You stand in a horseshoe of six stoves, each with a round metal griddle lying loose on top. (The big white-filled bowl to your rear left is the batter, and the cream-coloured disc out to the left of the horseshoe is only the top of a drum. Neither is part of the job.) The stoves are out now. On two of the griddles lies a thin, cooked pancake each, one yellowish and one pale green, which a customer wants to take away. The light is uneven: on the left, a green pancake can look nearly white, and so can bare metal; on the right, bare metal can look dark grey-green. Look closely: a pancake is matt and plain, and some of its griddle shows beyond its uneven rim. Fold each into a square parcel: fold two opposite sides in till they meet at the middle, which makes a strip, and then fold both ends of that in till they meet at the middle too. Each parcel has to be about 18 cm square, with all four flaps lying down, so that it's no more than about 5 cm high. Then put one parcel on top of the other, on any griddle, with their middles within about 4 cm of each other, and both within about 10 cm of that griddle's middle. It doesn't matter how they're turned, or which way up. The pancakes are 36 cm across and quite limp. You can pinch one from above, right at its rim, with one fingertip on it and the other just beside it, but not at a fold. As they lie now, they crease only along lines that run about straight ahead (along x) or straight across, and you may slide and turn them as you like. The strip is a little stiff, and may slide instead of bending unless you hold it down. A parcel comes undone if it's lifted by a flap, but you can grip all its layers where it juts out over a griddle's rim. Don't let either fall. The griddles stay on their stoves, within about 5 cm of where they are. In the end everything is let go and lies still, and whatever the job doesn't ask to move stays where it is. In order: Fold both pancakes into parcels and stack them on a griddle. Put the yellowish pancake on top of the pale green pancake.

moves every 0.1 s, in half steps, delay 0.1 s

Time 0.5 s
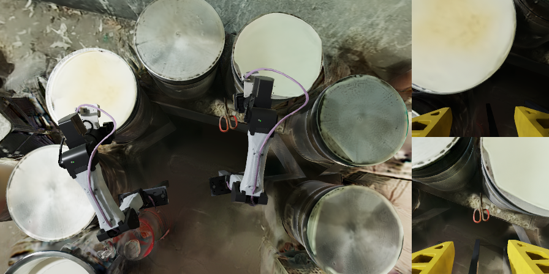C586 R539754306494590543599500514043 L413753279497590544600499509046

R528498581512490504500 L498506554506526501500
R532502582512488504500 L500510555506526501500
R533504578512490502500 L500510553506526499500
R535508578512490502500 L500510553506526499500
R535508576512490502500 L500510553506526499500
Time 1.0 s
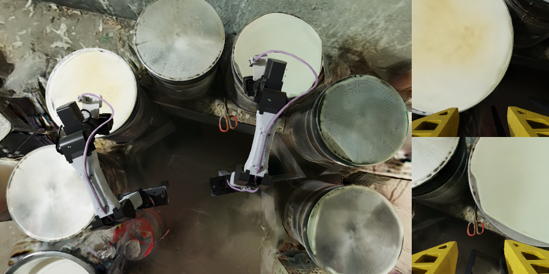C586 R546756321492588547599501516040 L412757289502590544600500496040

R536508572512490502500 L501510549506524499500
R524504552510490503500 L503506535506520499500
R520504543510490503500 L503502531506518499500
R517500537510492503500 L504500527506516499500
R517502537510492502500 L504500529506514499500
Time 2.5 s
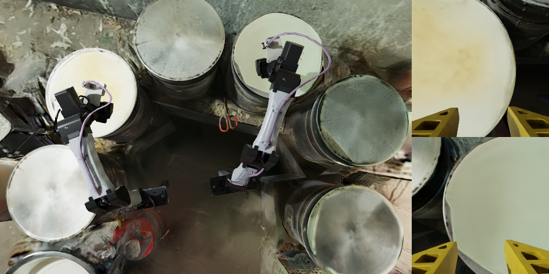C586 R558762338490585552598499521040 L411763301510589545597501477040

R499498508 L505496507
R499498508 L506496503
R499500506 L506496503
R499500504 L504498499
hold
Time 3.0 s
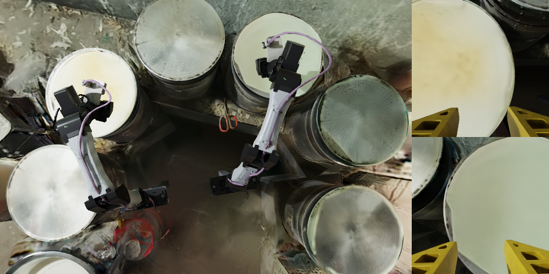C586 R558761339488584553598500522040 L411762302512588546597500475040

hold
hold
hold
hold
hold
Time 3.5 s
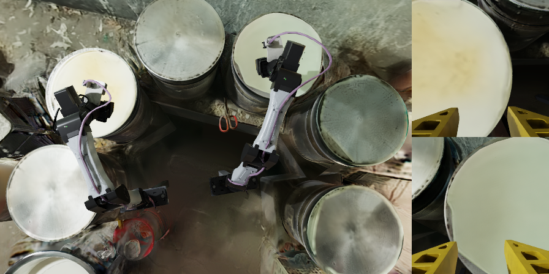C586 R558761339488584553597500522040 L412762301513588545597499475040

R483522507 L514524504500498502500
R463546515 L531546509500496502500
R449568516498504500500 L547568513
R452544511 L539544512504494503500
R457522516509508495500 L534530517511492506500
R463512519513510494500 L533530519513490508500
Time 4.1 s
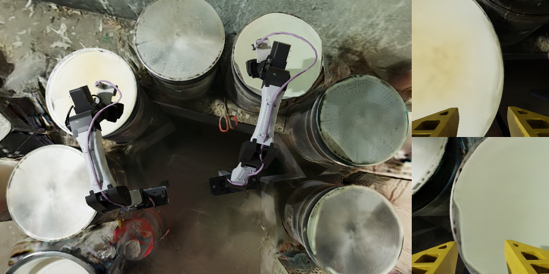C586 R550775342485586548597504525040 L418775302515590540596495474040

R455528517511512496500 L542546519511490508500
R464522513509510495500 L536534518509492507500
R465528517509510495500 L527538520511492506500
R471532520511510496500 L523542524513490506500
R467544519509510495500 L527556522511490506500
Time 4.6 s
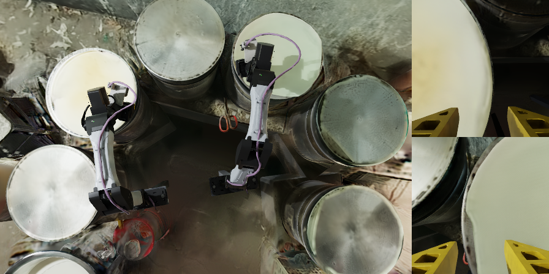C586 R542784345486585550597502523040 L425785304514590542597496476040

R472534514507510497500 L525540520509492505500
R483534516507508497500 L513534522511494506500
R498536516507508497500 L501534522509494505500
R502548510503508496500 L498544516505494507500
R503552507500508498500 L500544512503496507500
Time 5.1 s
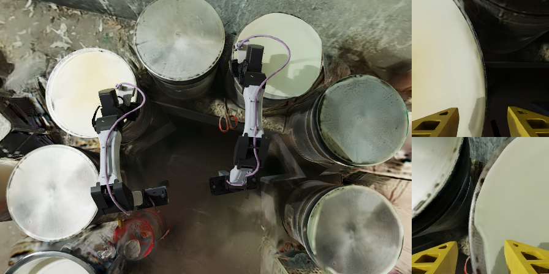C586 R537791348487583554598501522040 L429794306513589545597497478040

R501546504498506498500 L500538510503496505500
R500534502498506498500 L501528508503496505500
R500528500499506496500 L501524506503496505500
R500528498499506496500 L501524504
R499532494496504497500 L502528500
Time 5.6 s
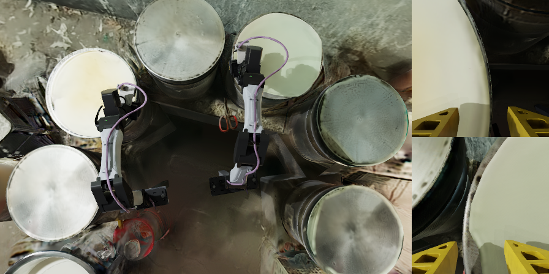C586 R538797349488583555598501520040 L429798308512588546598498478040

R499536494 L502530498
R499536494 L502530498
R499532492 L502526498
R499524492496504497460 L503526494497498504460
R499518492498504498460 L503526492495498503460
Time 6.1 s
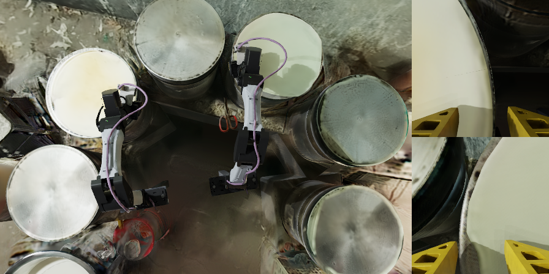C586 R538800349488583554598501520029 L428800309511587548598500479028

R499516492498504498482 L506528489493498503483
R500516490496504497491 L506530485492498501491
R500514490496504497491 L506530485492498501491
R499510492496504497491 L506528485492498501491
R499510492 L504526484492498501491
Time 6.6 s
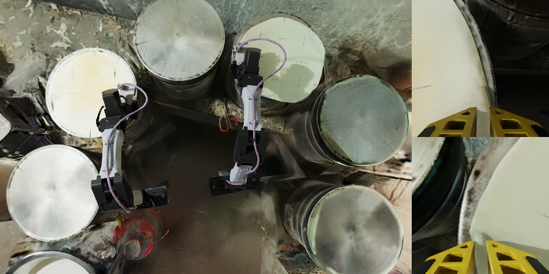C586 R538801350489583555598500520009 L428800310510586550598501479009

R498510490 L504526484490498500491
R498508490 L504526484490498500491
R498508490 L506526485490498500491
R498508490494500501491 L506526485490498500491
R498508490494500501491 L504526484490498500491
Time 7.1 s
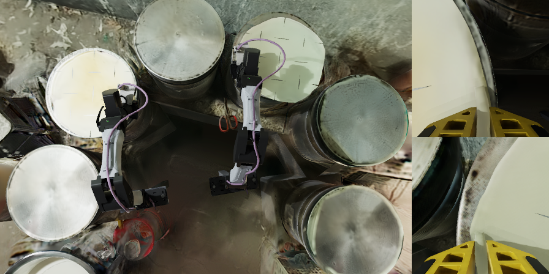C586 R538801350491582556598498518009 L428800310510586550598501479009

R498508490494500501491 L504526484490498498491
R497508491494500501491 L507526483490498498491
R497508491494500501491 L507526483490498498491
R497508491 L507526483490498498491
R497506493 L507526483490498498491
R497506493 L507526483490498498491
R497506493 L507526483490498498491
R497506493 L507526483490498498491
R497506493 L507526483490498498491
R497506495 L507526483490498498491
R499504496 L507526483490498498491
R499504496 L507526483490498498491
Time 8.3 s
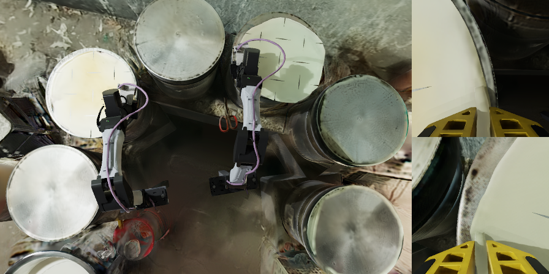C586 R538801349491583555598499518009 L428800310510586550598501479009

R499506496 L507526483490498498491
R498504498 L507526483490498498491
R498504498 L507526483490498498491
R498504498 L507526483490498498491
R498504498 L507526483490498498491
R498504498 L507528483490498498491
R500504498 L507526483490498500491
R500504498 L507526483490498500492
R500504498 L507526483490498500491
R500504498 L507526483490500498492
R500504498 L507526483490500498492
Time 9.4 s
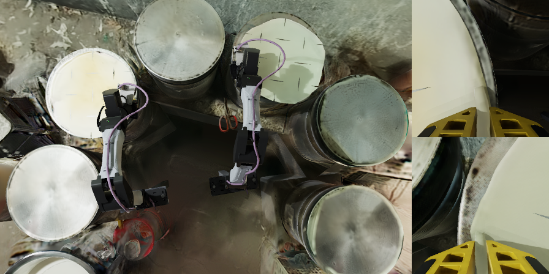C586 R538801349491583555598499518009 L428800310509586550598502479009

R500504498 L507526481490500498492
R509464497495500517492 L499488482486498484492
R514426498493502533492 L491448480483496467492
R530390501494508542492 L476410484484492457492
R552360514504516541492 L462382486489488454492
R567340526515522537492 L456372485492484458492
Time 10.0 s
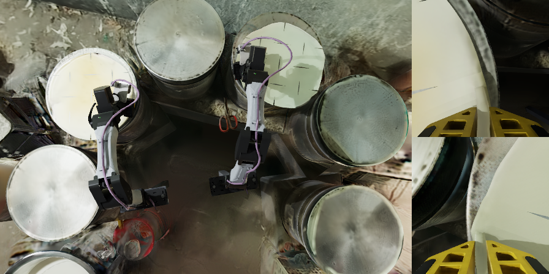C586 R539796345479588544598515516009 L425793310518587546598489482009

R550372530521518523492 L478414483493490469492
R552378530519518521492 L479422479491488468492
R561388527518522527492 L469428477490484460492
R577372536521528534492 L446412486495478455492
R598386533525532532492 L431424487499476455492
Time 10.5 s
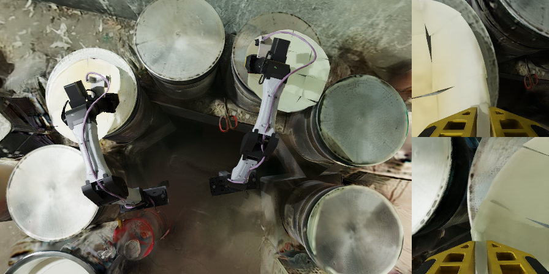C586 R548779345468584543594535502009 L414776310529584546595470493009

R603408530524530528492 L434448484498478459492
R583432529523524520492 L456468485497484465492
R576462532523520506492 L459496490499486478492
R578484532525518494492 L457514491502486490492
R584492535528516486492 L450524494502486498492
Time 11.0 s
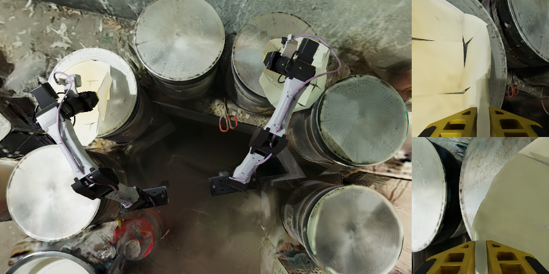C586 R562774345461579547585551485009 L399771309537579550588454508009

R587508540530516476492 L450548498501486504492
R586510546535514469492 L455560503502490510492
R580508549536512463492 L461568506502492514492
R571472553540510462492 L467546505502492516492
R570448557546508461492 L475540502502494516492
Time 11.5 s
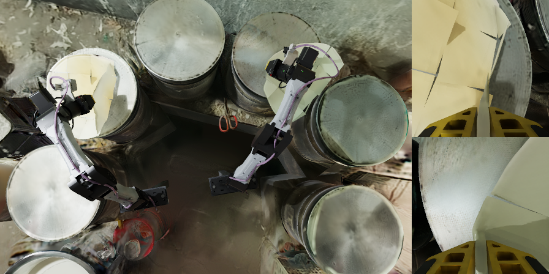C586 R568791342462582542583550476009 L392781308533579552588454514009

R566440559546508461492 L484532500500496514492
R561444554544506462492 L483524505504496515492
R561440554544506464492 L485512508506498515492
R558434555544506466492 L487506508506498513492
R556434555542504466492 L491500509506498513492
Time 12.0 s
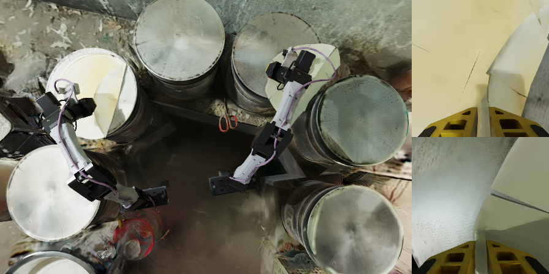C586 R570798342469584544586545475009 L389792307527583550590460518008

R557440553540504466492 L493498509506498511492
R555444553537504467492 L493498507506498511492
R555448551535506467492 L493496507506500511492
R555452549535506467492 L493492507506500511492
R556450547533506469492 L495486507507500509492
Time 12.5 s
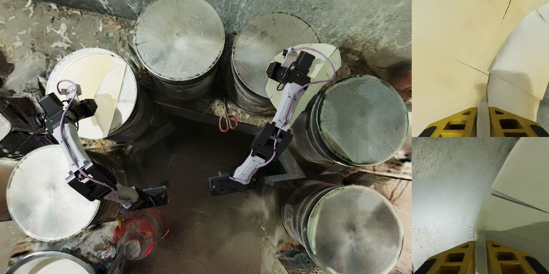C586 R571799343471583547587543477009 L388796307524584550591463519008

R556450547533506471492 L495482507507500507492
R556448547531506470492 L495480507507500507492
R556448547531506470492 L497478506507500507492
R554448545531506470492 L497478506507500507492
R554448545531506472492 L497478506505500505492
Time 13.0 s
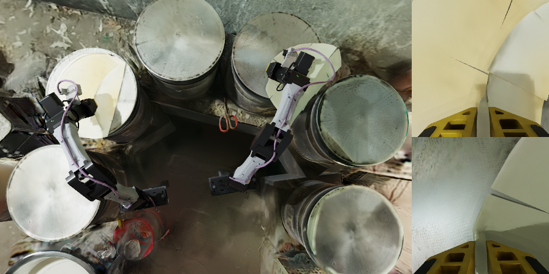C586 R571799343472583548587543477009 L388797307523584550591464519008

R546450543528504474492 L497478506505500505492
R536450540527504480492 L497478504505500505492
R527450534526500486492 L497478504505500505492
R518452531524500491492 L497482504
R512462526519498495492 L499492504
